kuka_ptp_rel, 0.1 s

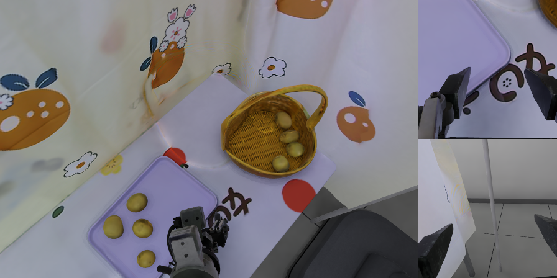R joints -97 63 72 133 39 -35 -25, 424 -335 203, 93 26 -28, 26 -96 -1, 88. L joints -41 -14 82 -94 -76 42 28, 521 334 101, 37 -41 -83, -57 -81 15, 59. Camera 449 386 753, 28 -29 -91, -72 -69 -1

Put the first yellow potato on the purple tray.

L: PTP_REL {A1 -1.46, A2 -1.30, A3 1.50, A4 -0.17, A5 -0.51, A6 0.00, A7 0.12}
L: GRIP(59.1)
